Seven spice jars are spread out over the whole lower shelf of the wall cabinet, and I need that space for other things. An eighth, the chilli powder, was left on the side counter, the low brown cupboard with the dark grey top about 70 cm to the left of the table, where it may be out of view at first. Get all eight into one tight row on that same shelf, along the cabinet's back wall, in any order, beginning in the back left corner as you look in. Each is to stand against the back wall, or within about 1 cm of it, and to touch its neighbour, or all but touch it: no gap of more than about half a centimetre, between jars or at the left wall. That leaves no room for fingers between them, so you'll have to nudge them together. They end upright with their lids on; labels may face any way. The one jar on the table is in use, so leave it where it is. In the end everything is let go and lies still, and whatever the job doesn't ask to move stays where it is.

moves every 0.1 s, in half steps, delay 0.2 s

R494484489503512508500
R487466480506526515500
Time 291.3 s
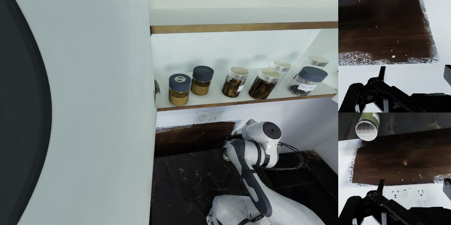C546 R592676366498589546400501495087e579630216 L410676358500588548400503494088e428630208

R475442460508540525500
R470434453510550532500
R467428449511552538500
R467428449510552540500
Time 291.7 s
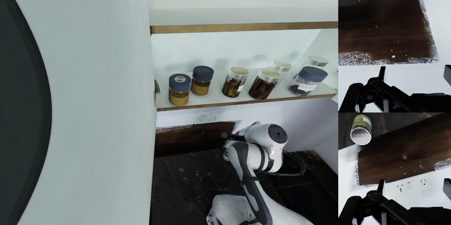C546 R589668361496586551403485518087e575637211 L410676358500588548400503494088e428630208

R465426450510552544500
R466426453510550544500
R466426457508548546500
R465426461507548548500
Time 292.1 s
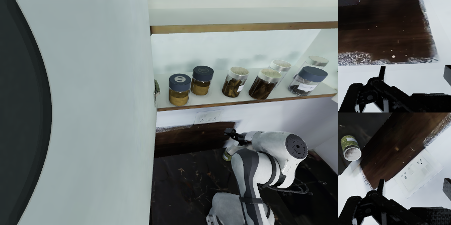C546 R583652351492579560426455550087e565650205 L410676358500588548400503494088e428630208

R464422467505546549500
R464422471505546551500
R463420476502542553500
R462420480502542553500
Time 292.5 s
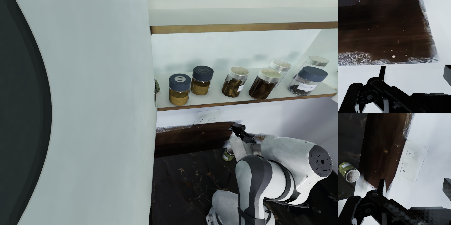C546 R577638344488573567462434565087e555658204 L410676358500588548400503494088e428630208

R462418486500540555500
R461416492500538555500
R460414500500536557500
R461414502498536558500
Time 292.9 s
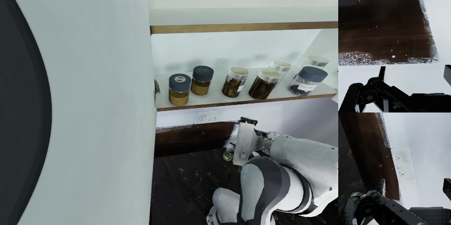C546 R568619340481564574518428567087e544657209 L410676358500588548400503494088e428630208

R459414506496534558500
R460412508496532558500
R458412512495530560500
R460414510495530562500
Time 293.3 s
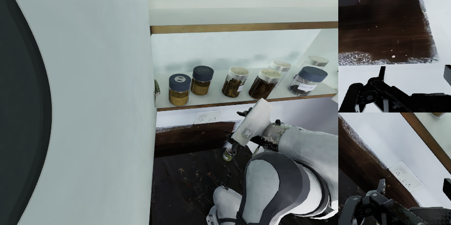C546 R560601340475556579563447557087e538652216 L410676358500588548400503494088e428630208

R457414516493528562500
R454414524491524561500
R451444560494514542500
R453472588499508522500
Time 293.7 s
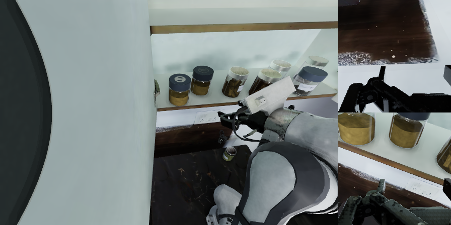C546 R552584343469546583590485541087e533646223 L410676358500588548400503494088e428630208

R465498588501506510500
R475500561
R489498523
R495496505
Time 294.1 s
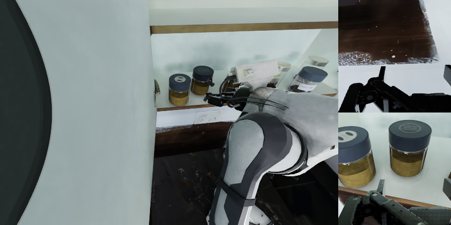C546 R543579358467543584593500536087e531640230 L410676358500588548400503494088e428630208

hold
hold
hold
hold
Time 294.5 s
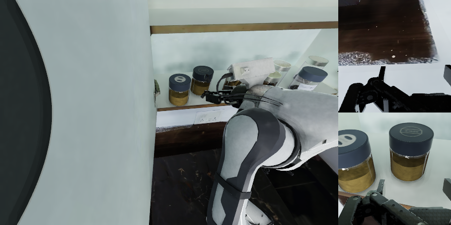C546 R542579360467543584593500536087e531640232 L410676358500588548400503494088e428630208

R497512524496498497500
R493526548491498495500
R486534569489498494500
R482530570492500497500
R480526556
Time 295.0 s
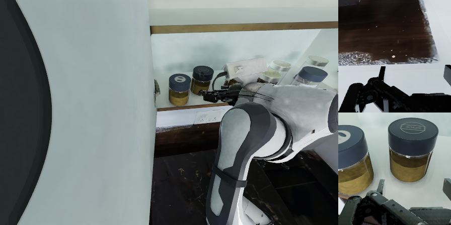C546 R541583365467547582593500538087e531637233 L410676358500588548400503494088e428630208

R481522548498500498500
R486516538
R487510536
R495502521
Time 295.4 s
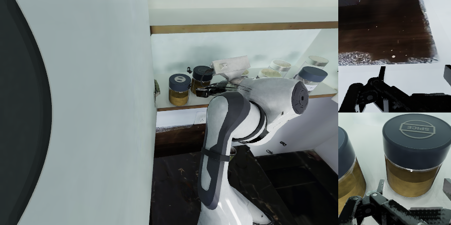C546 R537588376468550580593500538087e531634238 L410676358500588548400503494088e428630208

R497498508
hold
hold
hold
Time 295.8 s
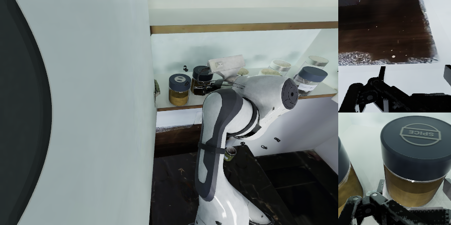C546 R536589380468550580593499538087e530633240 L410676358500588548400503494088e428630208

hold
R502500502500500502467
R502500502500500502467
R498496528500502500470
R493492551500504500474
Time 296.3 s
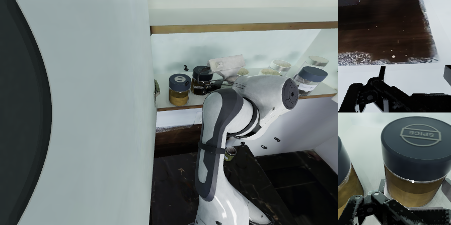C546 R536589380467550580593500538083e530633240 L410676358500588548400503494088e428630208

R485492587500506500474
R480492598502504500474
R479494600
R482492596
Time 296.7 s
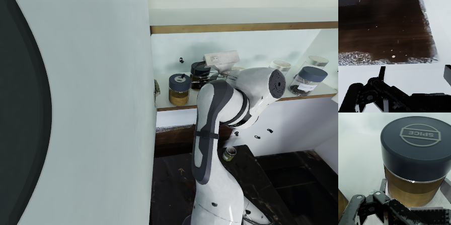C546 R535589389469551580593500536081e530630245 L410676358500588548400503494088e428630208

R489494575
R492494555
R493498533
R492500525
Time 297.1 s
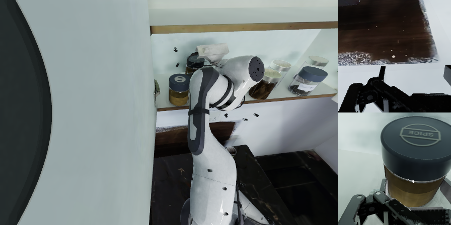C546 R531589409469550581593500535081e532622258 L410676358500588548400503494088e428630208

R496500516
R499500508
hold
hold
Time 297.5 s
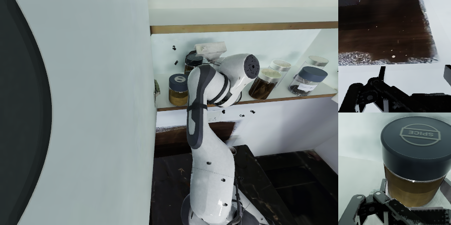C546 R530589413469550581594500535081e533621261 L410676358500588548400503494088e428630208

R498500502500500500514
R498500502500500500506
R498500500500500500506
hold
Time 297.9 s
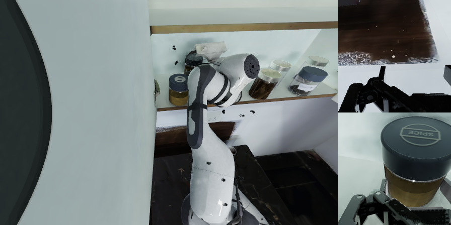C546 R530589413469550581594500535083e533621261 L410676358500588548400503494088e428630208

R510492475
R519486450
R517486422500496500500
R510492417500494500500
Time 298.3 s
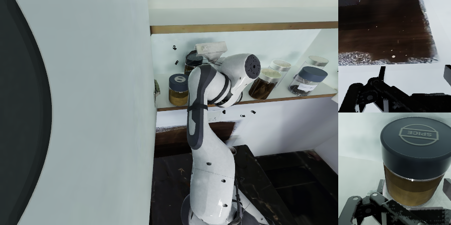C546 R532588410469550581594500535087e533622259 L410676358500588548400503494088e428630208

R506498418500490500500
R504502418500488498500
R502502415500486500500
R504500416500486500500
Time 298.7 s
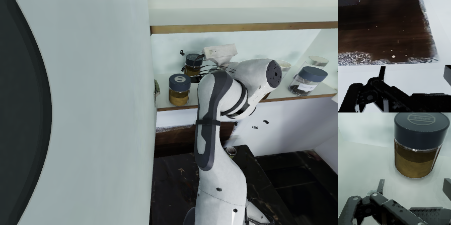C546 R533586394465549580592500540087e534625249 L410676358500588548400503494088e428630208

R506498416500484500500
R510498419500482500500
R512496417502480500500
R514496417502480500500
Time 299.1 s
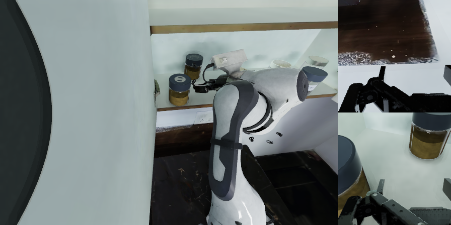C546 R534585377456549575587500550087e537628238 L410676358500588548400503494088e428630208

R490490430502486502500
R464484442502492502500
R440484453
R436486452502500500500
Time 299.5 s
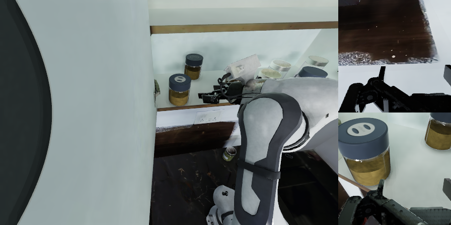C546 R534582362447547570580500560087e542631230 L410676358500588548400503494088e428630208

R445492460502498502500
R455494463502494502500
R479498481
R495500495
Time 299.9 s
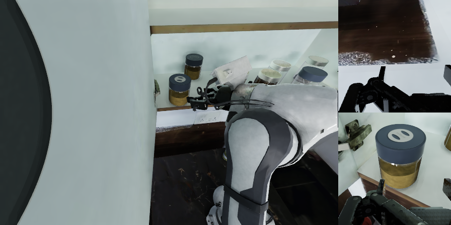C546 R522580353446546570579499562087e541636226 L410676358500588548400503494088e428630208

R504500503
hold
hold
hold
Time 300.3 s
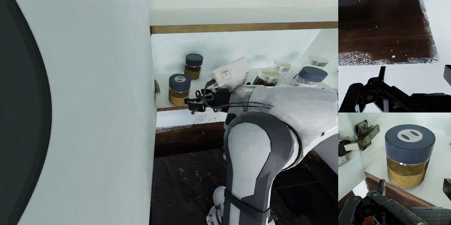C546 R520580351444546569578500563087e541636225 L410676358500588548400503494088e428630208

R490514511498502498500
R480528523496502497500
R473538534494502497500
R473536536494500497500
R473524531
R477514531
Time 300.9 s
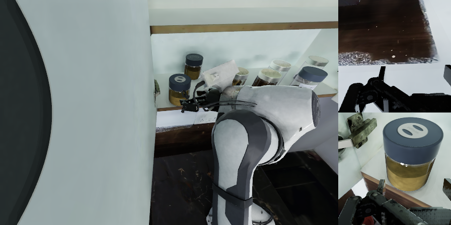C546 R516585356446549568578500562087e540636226 L410676358500588548400503494088e428630208

R480508525
R482510524
R490504515
R497500506
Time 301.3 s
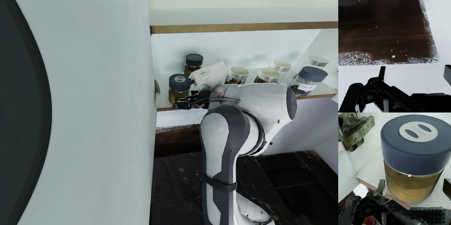C546 R511589361446550568578500562087e539635228 L410676358500588548400503494088e428630208

hold
hold
hold
hold
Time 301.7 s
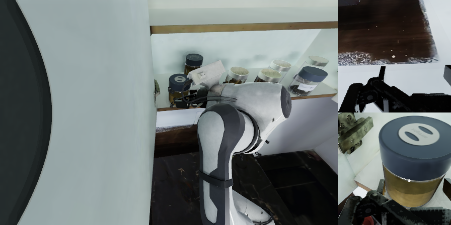C546 R511589362446550568578500562087e538635229 L410676358500588548400503494088e428630208

R498500500500500500467
R500500500500500500467
R490496527500498500471
R480494552500496500474
R469494587500496500474
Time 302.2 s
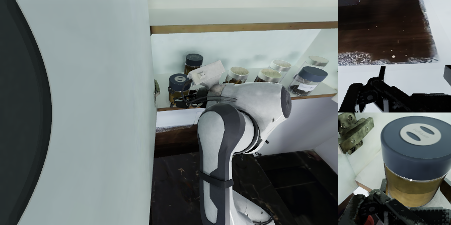C546 R510589363446550568578500563081e538634230 L410676358500588548400503494088e428630208

R466494598500496498474
R459494599502496500490
R460494597502494500490
R464492598
